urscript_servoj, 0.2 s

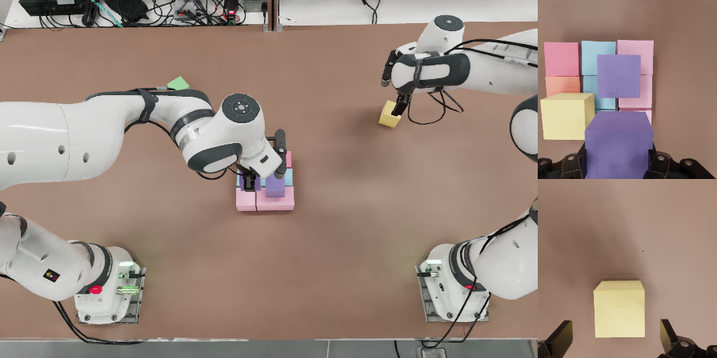R joints 32 16 -21 -128 10 143 -64, 538 -421 94, -1 0 -100, 93 -37 0, 86. L joints -29 1 -33 -132 2 133 26, 239 79 183, 0 2 -100, -100 -1 0, 54. Camera -93 18 1039, 35 1 -94, -1 -100 -1
servoj([0.5516, 0.2829, -0.3583, -2.2290, 0.1783, 2.5004, -1.1163]) # right
rq_move(0) # right
servoj([-0.5137, 0.0246, -0.5795, -2.3033, 0.0291, 2.3213, 0.4498]) # left
rq_move(96) # left

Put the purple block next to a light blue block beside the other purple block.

servoj([0.5407, 0.3398, -0.3433, -2.2126, 0.2114, 2.5351, -1.1374]) # right
rq_move(1) # right
servoj([-0.5146, 0.0865, -0.5729, -2.3057, 0.0732, 2.3755, 0.4234]) # left
rq_move(217) # left
